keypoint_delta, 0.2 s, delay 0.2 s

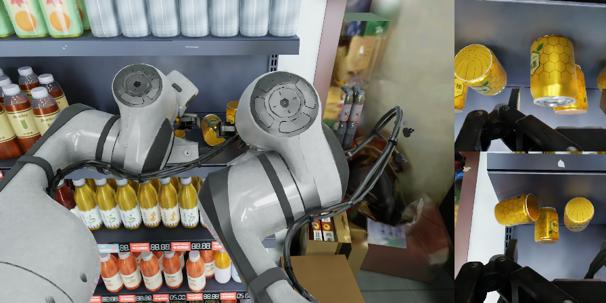R 53 327 544, -1 59 81, -100 1 -2, 88. L -146 379 651, -6 65 76, -100 0 -8, 89. Camera 474, 0 57 82, 100 0 0

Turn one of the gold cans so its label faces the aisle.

R500500500499500499499500499 L501496509497497500497498503
